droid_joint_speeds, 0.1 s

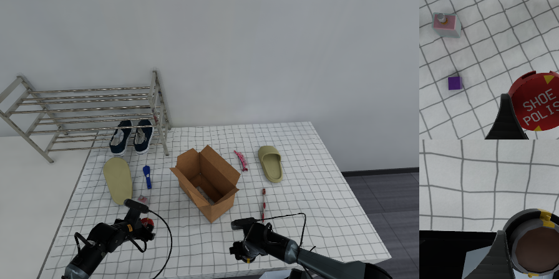R joints 52 69 -39 -4 63 51, 117 -164 102, 7 -3 -100, 10 -99 3, 60. L joints -24 53 -38 0 51 -2, 200 213 161, 43 -17 -89, -38 -93 -1, 56. Camera -73 -9 926, 67 -3 -74, -4 -100 1

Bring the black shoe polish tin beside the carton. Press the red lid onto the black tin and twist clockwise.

[0.51, 0.42, -0.39, -0.12, -0.01, 0.58, 0.80, 0.00, 0.00, 0.00, 0.00, 0.00, 0.00, 0.85]
